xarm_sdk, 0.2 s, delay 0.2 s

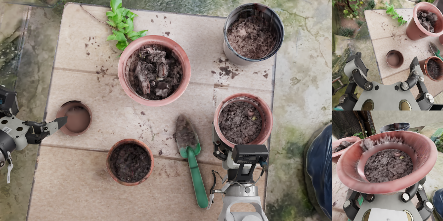R 405 -127 69, 98 14 -12, 13 -98 -13, 109. L 372 321 118, 74 -33 -59, -25 -94 21, 120. Camera 294 41 891, 14 0 -99, 14 -99 1
right.set_servo_cartesian([405.2, -126.8, 69.1, -133.1, -79.8, -39.1])
right.set_gripper_position(767)
left.set_servo_cartesian([372.0, 320.9, 117.8, 160.2, -51.1, 0.8])
left.set_gripper_position(847)

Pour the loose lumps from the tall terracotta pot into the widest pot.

right.set_servo_cartesian([405.1, -129.0, 59.1, -127.6, -79.9, -44.8])
right.set_gripper_position(483)
left.set_servo_cartesian([372.0, 320.9, 117.8, 160.2, -51.2, 0.9])
